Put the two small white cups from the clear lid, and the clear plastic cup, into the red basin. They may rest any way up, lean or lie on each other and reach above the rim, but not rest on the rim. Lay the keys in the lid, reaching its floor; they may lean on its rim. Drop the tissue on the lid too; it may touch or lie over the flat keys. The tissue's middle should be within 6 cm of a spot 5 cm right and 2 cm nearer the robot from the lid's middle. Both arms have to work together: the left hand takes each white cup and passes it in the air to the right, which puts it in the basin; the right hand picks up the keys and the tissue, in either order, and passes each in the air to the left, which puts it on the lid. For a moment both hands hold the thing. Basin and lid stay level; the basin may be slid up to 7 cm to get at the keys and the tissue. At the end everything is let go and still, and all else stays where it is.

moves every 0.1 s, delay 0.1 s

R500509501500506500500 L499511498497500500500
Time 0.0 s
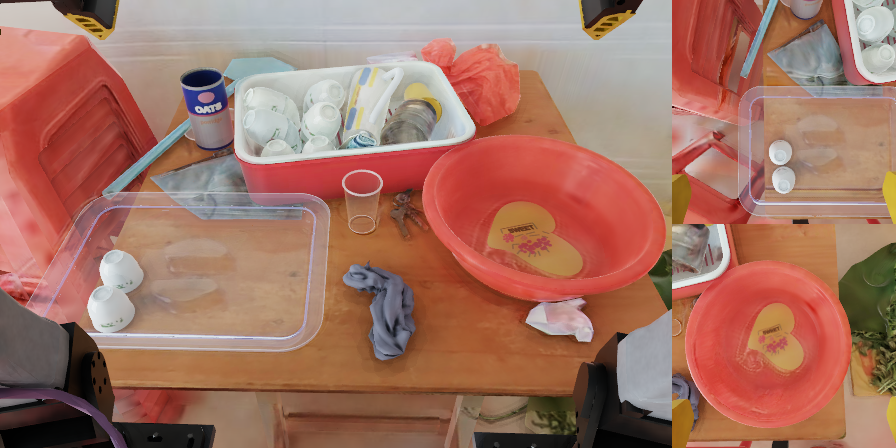C544 R571552362500590543600503493093 L434548366502589546600499498093

R501517503499512500500 L499521496495500500500
R501526505500519500500 L498533494492500501495
R504526506502525498500 L497537494492501501495
R507524507504529497494 L496536494493501502494
R509522509505531496494 L496534495494501502500
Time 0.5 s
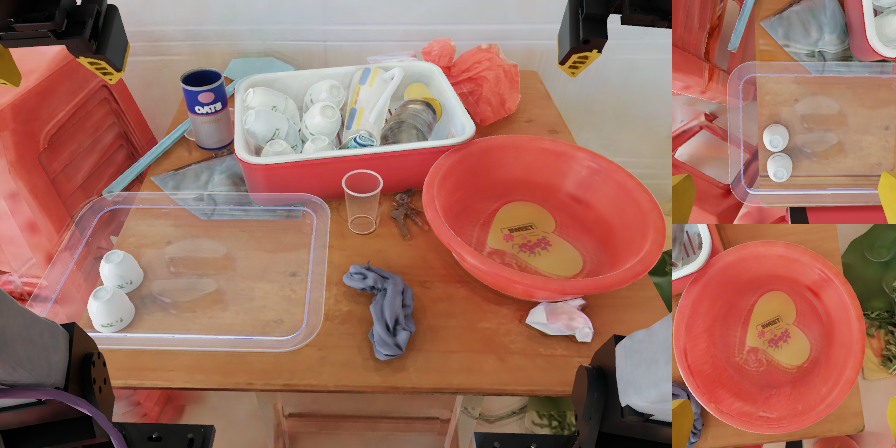C544 R569563362504593536598503479092 L434560364504594535600497498088

R510523510506532496495 L495533495495501503495
R510524510506533496500 L494534495494501503500
R511524510506533496500 L494535494494501504495
R511523510506533496500 L494536494493501504500
R511526510505533496495 L493538495492501503495
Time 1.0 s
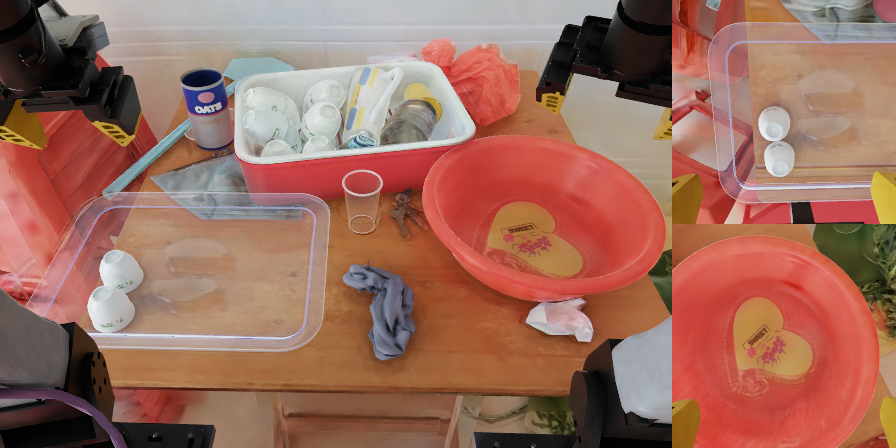C544 R569576364518593532586501449086 L434576361504597523600497497080

R510530510503533497495 L494539495492501503500
R510532510502533497495 L494542495491501503500
R510532509502532496500 L494542494490501503500
R509531508502532496500 L494542495490501503494
R509532506502532495500 L494542494490502503494
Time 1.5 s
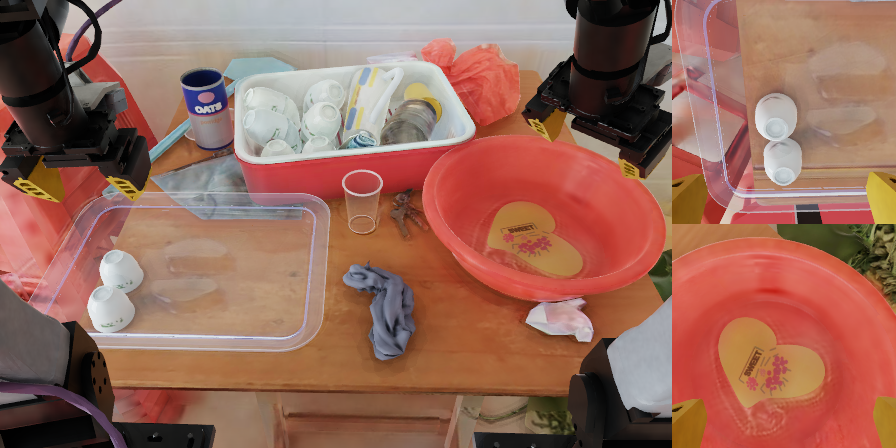C544 R570589367529593523563499422080 L433592358503599510600497497075

R509532505502532495500 L494536494492502502500
R510532503502532495500 L495529495493502502500
R511534502502526495495 L495516497496501502500
R513535502502521495495 L496509497497501502500
R514538501501514495500 L496504496498501502500
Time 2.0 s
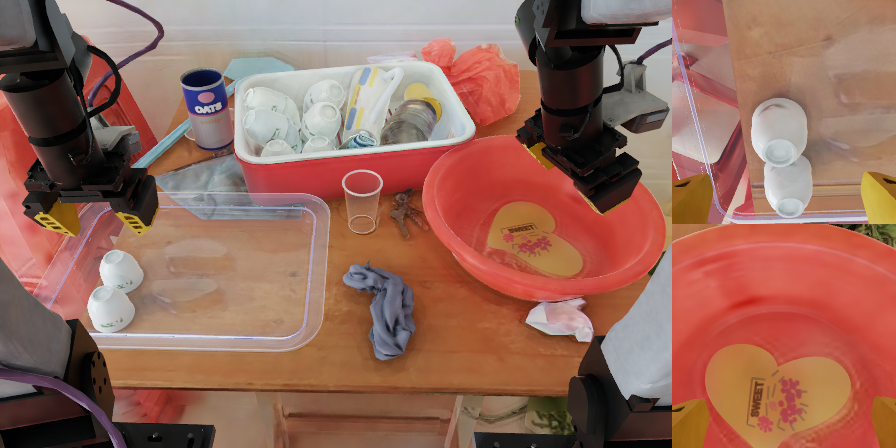C544 R571603369536593511534498406076 L432603358502600502600498496071

R516538503501509496500 L497503494497501502500
R520537503501505496500 L497503493497500501500
R525535504502504496500 L498503492496500501500
R530524506502503496500 L498503493497500501500
R533515508501501496500 L499502494497500501500
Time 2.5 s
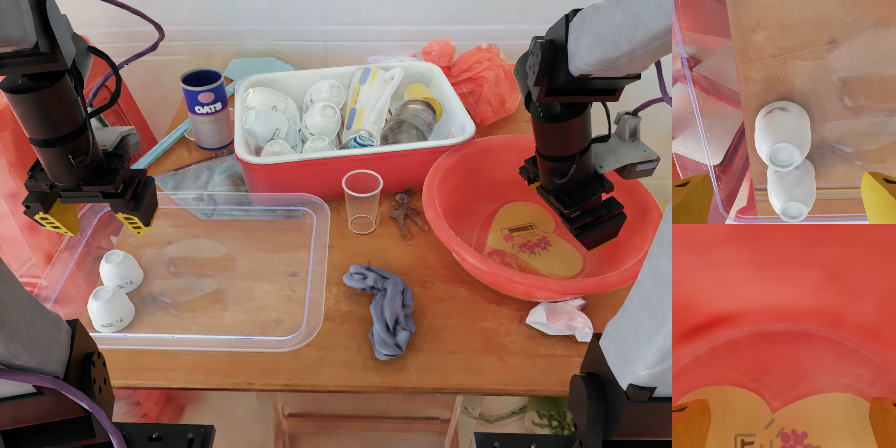C544 R575618370537593508525498403075 L432604358501600503600499496071

R536506509500499496500 L499502495
R536503508499498496500 L500501496
R535501508498498497500 L500501496
R535498511499498497500 L501500497
R532497512499498498500 L501500497
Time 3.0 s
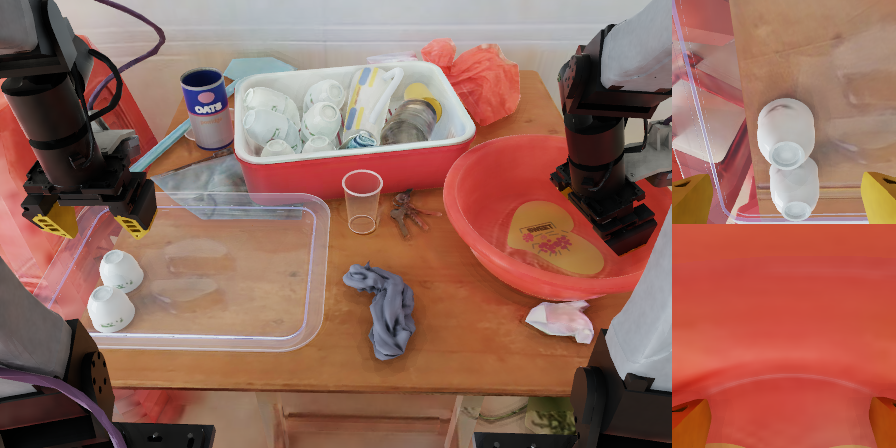C544 R588621372539592508523499403075 L431604358500600502600500496071

R529497510499497498500 L501500497
R519498507499497499500 L501500497
R511499505
R499490502499494499500
R491481500500491499500
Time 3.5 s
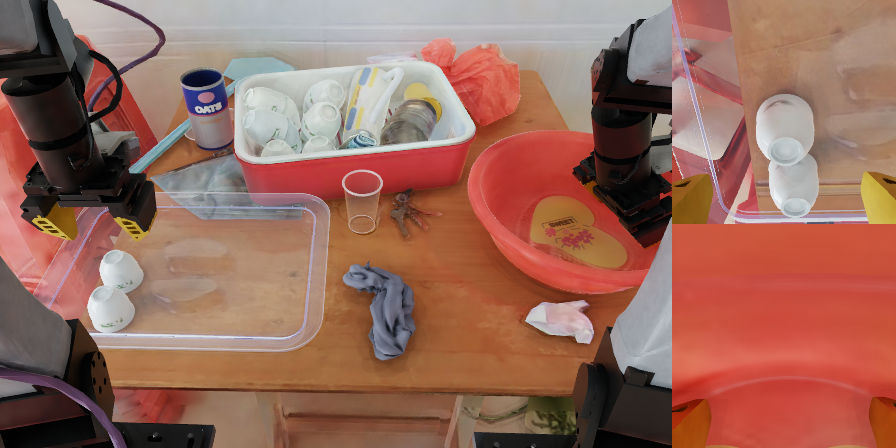C544 R595621374539592509525499403075 L431604357501600500600499496071

R483469498500486498500
R477459495501483498500
R473458490500482498500
R470465484496482499500
R468471480494481499500
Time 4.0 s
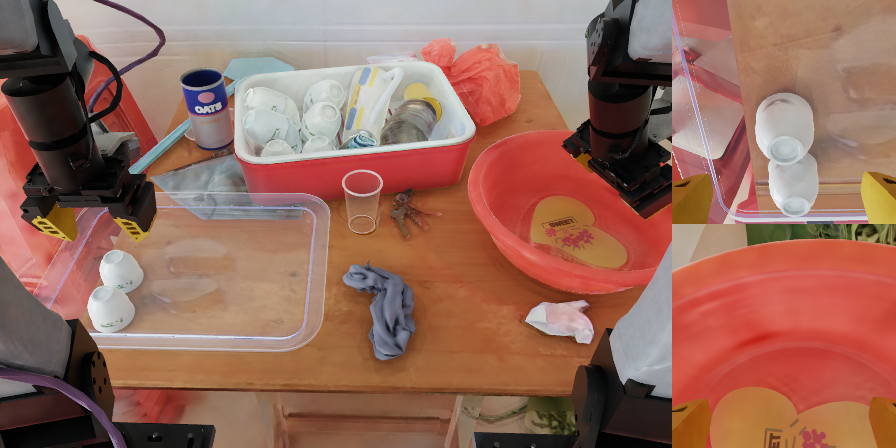C544 R589608377540589522540505408075 L432604357501600500600499496071

R474481480493485500500
R472483481493485500500
R468485481494484499500
R460487483494481499500
R457489484495481498500
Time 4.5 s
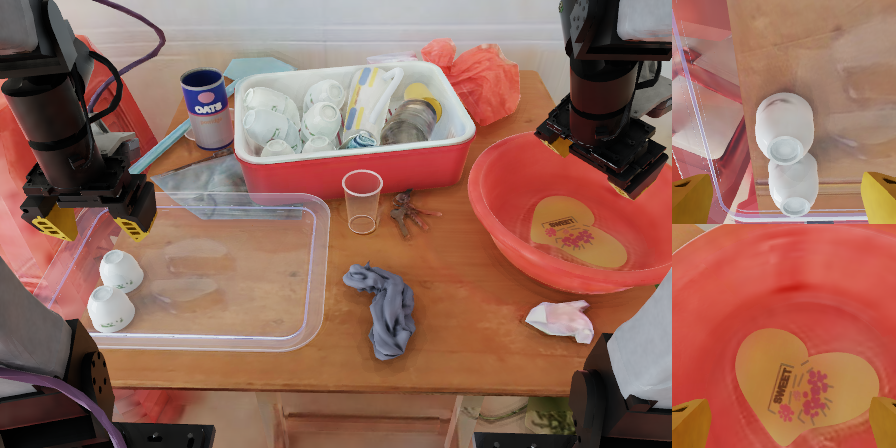C544 R577600375535589529558504418075 L432604357501600500600499496071

R458494485496482498500
R459499484495483498500
R460500485496484498500
R461499487497484497500
R461499488498484497500
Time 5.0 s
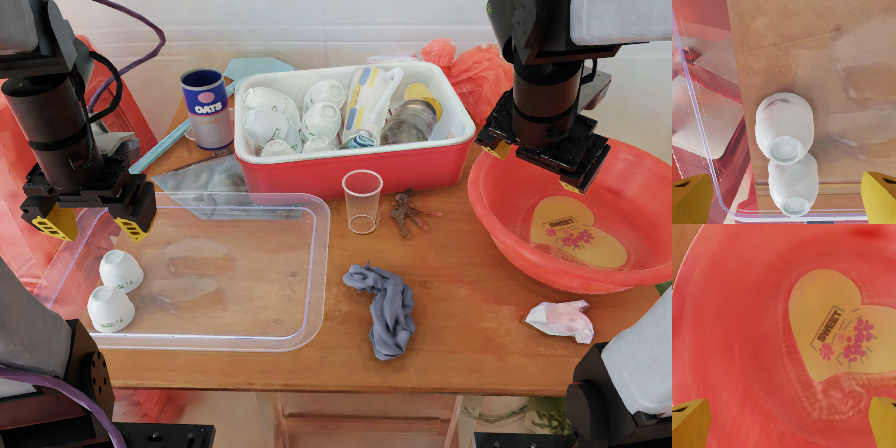C544 R558598373527589536576503435075 L432604357501600500600499496071

R462499488498485497500
R464498489499485497500
R465497490499485496500
R465497492500485496500
R464497494500485496500
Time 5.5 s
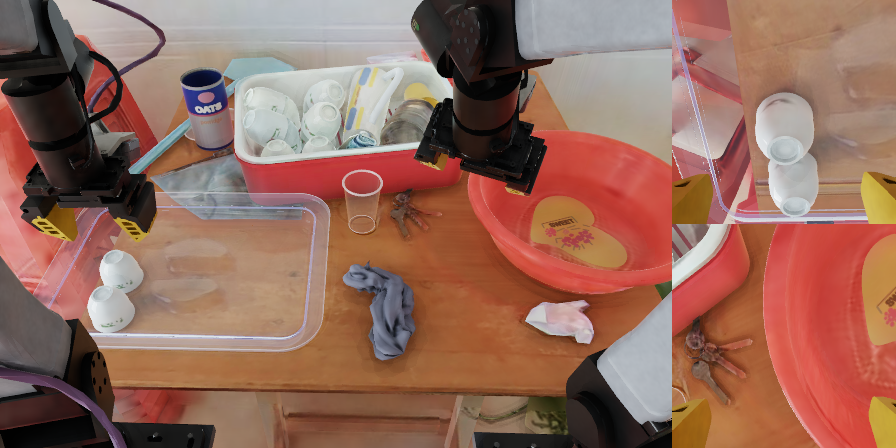C544 R540598371519589541589503455075 L432604357501600500600499496071

R464497496501485496500
R463497499501485496500
R461495502502485496500
R462493506504486496500
R473492507504490497500
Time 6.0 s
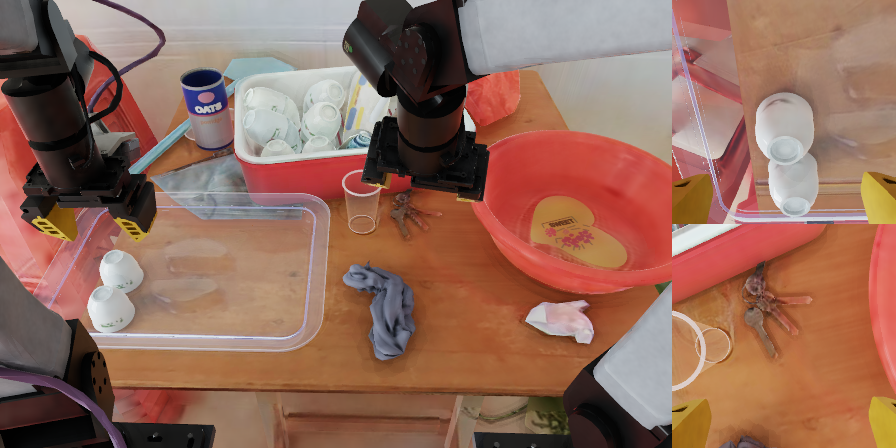C544 R523600367511590543597500475075 L432604357501600500600499496071

R478492507504492497500
R481492508504493497500
R480492508505492498500
R483493507505493498500
R487493508504495498500
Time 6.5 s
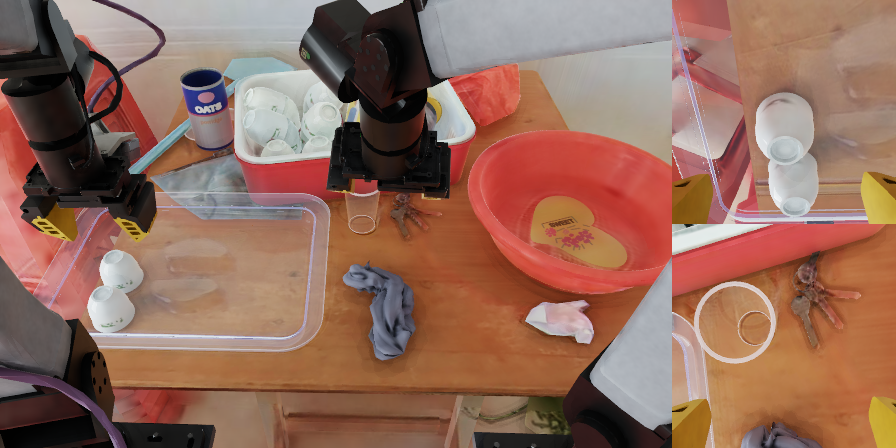C544 R514600367506589544599500486075 L432604357501600500600499496071

R488493508504496498500
R488493508504496498500
R489492507504496498500
R489492507504496498500
R489492508504496498500
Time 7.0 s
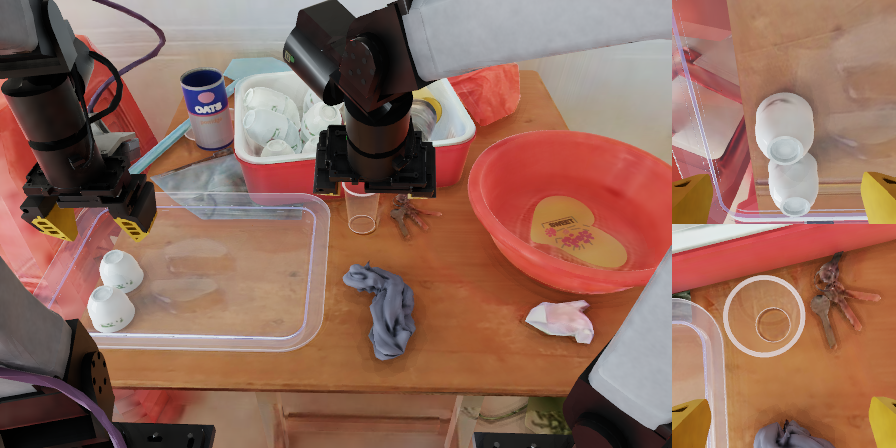C544 R510600367504589545600500492075 L432604357501600500600499496071

R491493507504497498500
R494493507504498498500
R496493507504499498500
R498493508504499498500
R498493508504499498500
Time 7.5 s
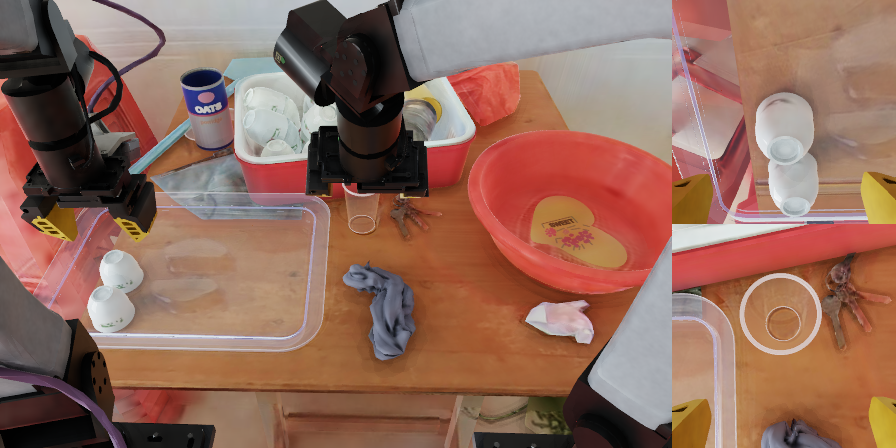C544 R508599367503589546600499494075 L432604357501600500600499496071

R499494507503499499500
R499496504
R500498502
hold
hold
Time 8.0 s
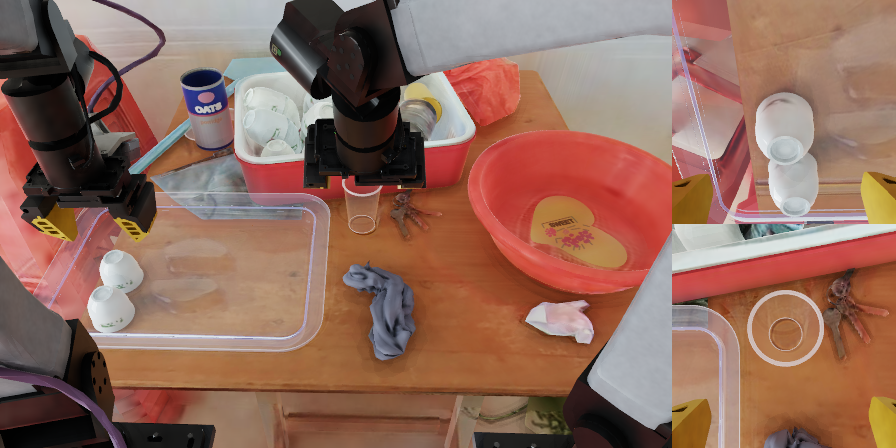C544 R507598369504588548600499495075 L432604357501600500600499496071

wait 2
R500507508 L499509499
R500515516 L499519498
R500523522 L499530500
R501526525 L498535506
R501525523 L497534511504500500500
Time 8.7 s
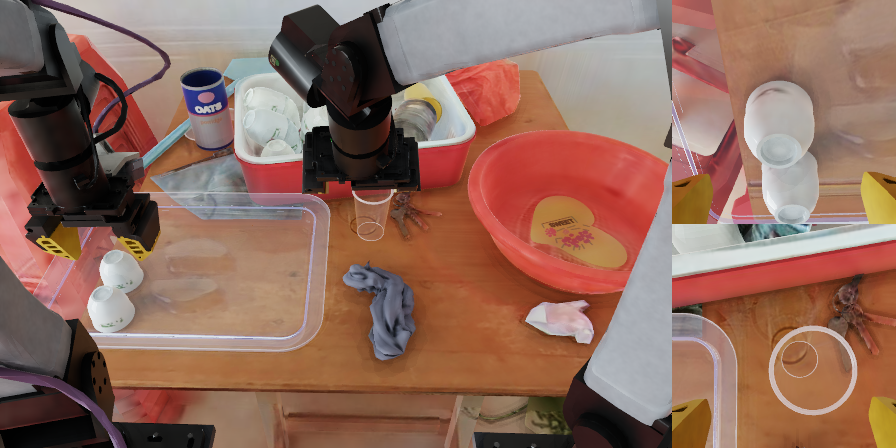C544 R507603373505588548600496496075 L432610353501600496600499496071

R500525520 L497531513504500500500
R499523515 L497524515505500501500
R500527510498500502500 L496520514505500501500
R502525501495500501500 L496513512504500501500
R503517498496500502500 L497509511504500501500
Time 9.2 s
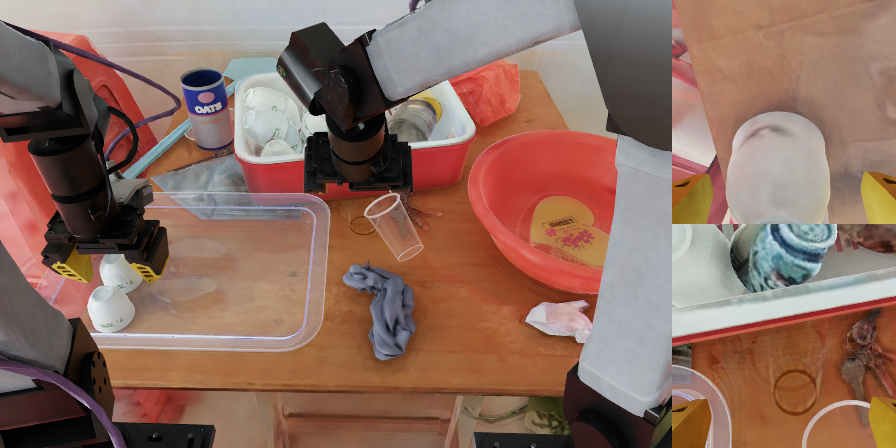C544 R506610381505586551600497495075 L432620353501600497600499496071

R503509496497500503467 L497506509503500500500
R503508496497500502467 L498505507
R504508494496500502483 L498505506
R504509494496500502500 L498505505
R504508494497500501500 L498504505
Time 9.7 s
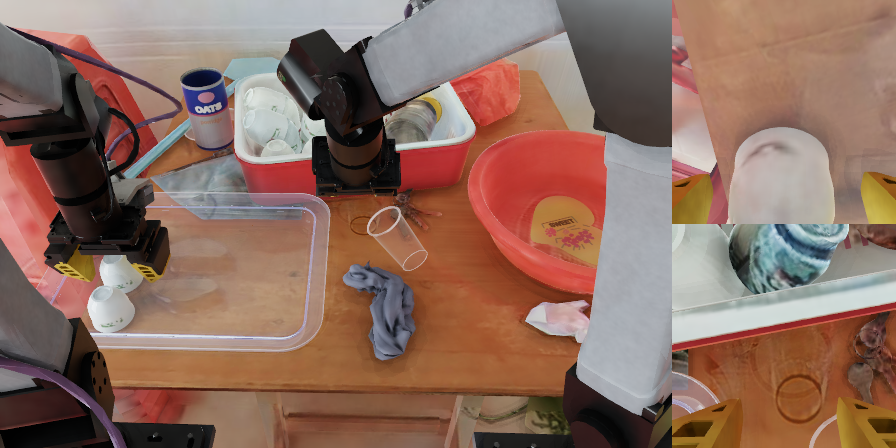C544 R506611382504586550600498495043 L432621355501600499600499496071

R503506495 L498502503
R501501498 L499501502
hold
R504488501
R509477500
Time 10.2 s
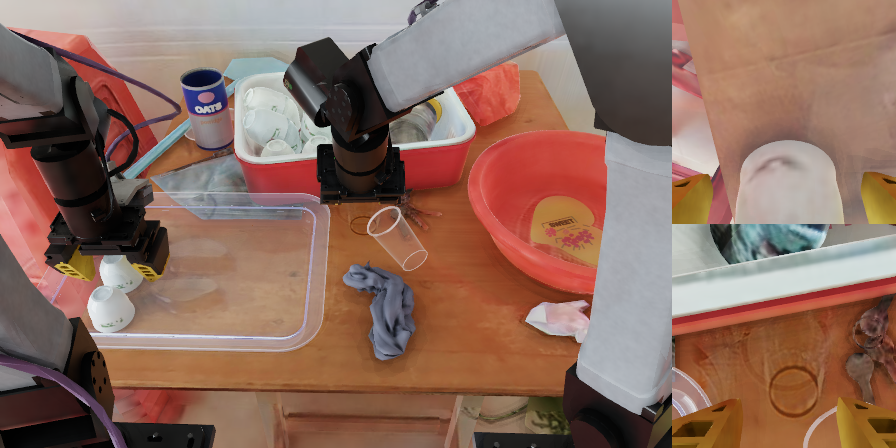C544 R507614380504588548600498495043 L431621356501600500600499496071

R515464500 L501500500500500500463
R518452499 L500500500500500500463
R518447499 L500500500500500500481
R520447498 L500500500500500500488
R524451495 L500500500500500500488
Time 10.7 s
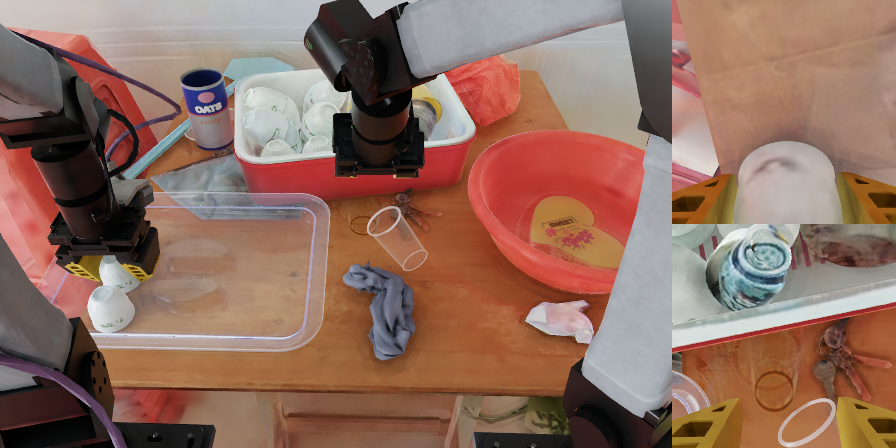C544 R512602382503587550600500494043 L431622356501600500600499496046

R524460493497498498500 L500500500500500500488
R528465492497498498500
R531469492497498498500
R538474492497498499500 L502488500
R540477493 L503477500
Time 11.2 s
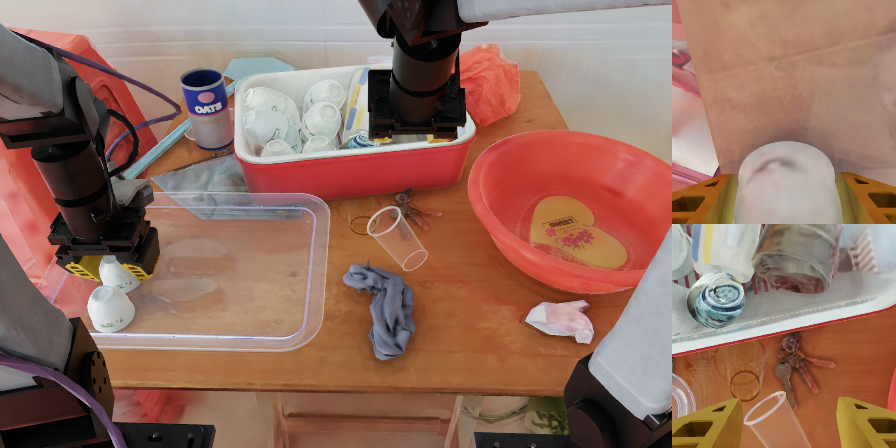C544 R523591383504587549600499493043 L431622356501600500600499496046

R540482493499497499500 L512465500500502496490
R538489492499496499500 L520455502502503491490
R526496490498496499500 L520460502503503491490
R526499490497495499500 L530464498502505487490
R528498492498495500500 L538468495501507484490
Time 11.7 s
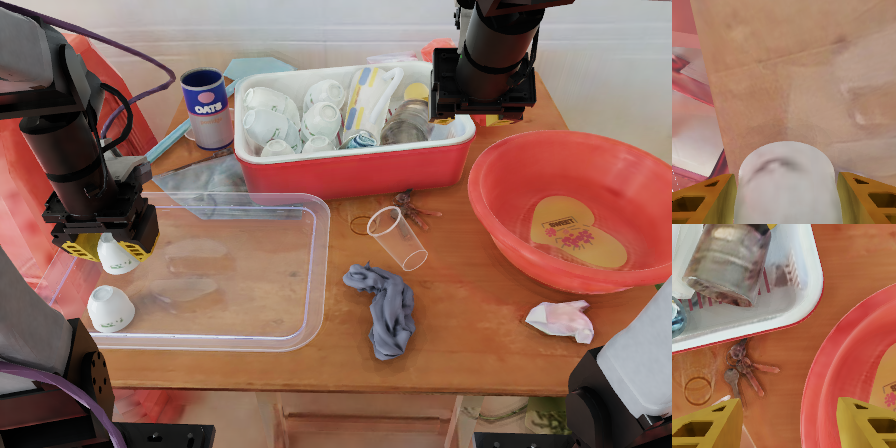C544 R539586384505587549600499492043 L433613357505600502600495495046

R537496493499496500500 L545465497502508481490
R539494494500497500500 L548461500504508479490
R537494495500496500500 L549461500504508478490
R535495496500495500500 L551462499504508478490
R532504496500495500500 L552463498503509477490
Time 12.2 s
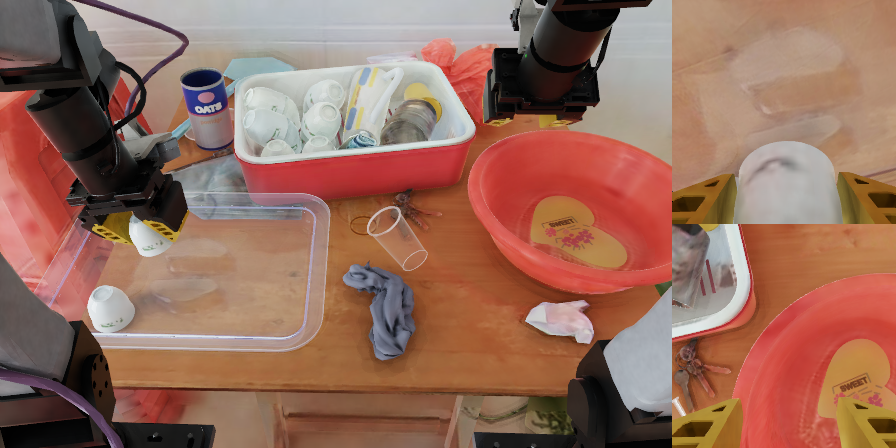C544 R556587383506588547600499491043 L447606358524597502596476486046

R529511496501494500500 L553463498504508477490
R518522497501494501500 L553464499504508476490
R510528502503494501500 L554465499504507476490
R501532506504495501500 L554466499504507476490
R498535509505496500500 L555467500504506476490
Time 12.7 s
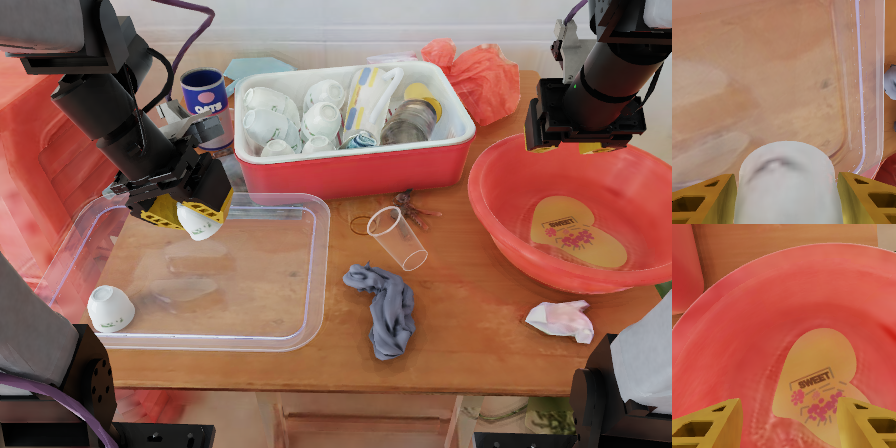C544 R568596380505590544600498493043 L463599357545589500586456475046

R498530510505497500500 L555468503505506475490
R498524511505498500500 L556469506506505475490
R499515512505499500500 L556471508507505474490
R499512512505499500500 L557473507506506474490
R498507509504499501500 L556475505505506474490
